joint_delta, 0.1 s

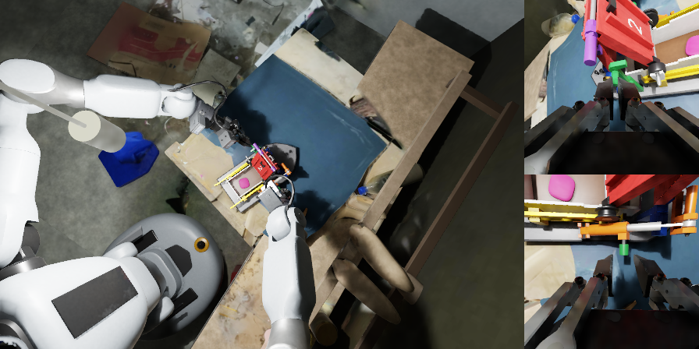R joints 42 74 -111 82 70 -19 -20, 552 -25 102, 21 27 -94, 98 -1 21, 27. L joints -18 -34 83 -81 -27 -23 19, 574 173 126, 39 -70 -60, -83 1 -56, 8. Camera 463 -40 1087, 8 11 -99, 81 -59 0

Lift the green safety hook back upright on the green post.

R500500500500500500500499 L499491498514495496505497
